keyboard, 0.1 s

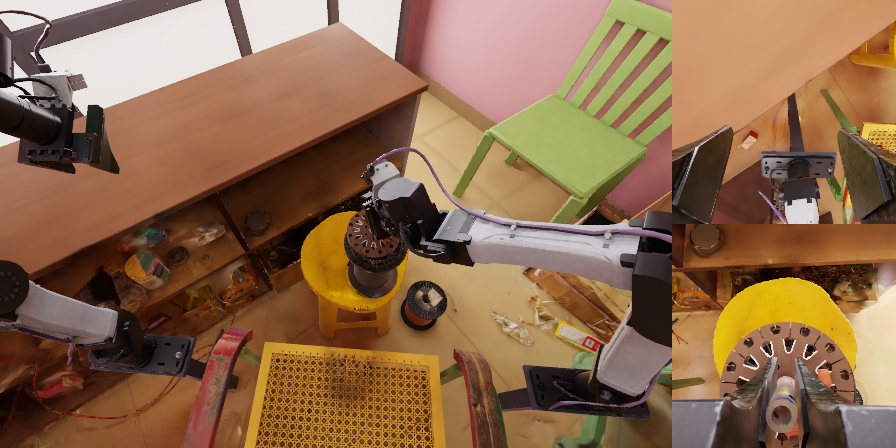R 56 597 400, -44 50 75, 86 0 51, 14. L -477 419 408, 5 89 45, 100 -2 -7, 87. Camera 883, -3 84 54, 100 4 0

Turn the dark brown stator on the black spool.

R> f3 x14
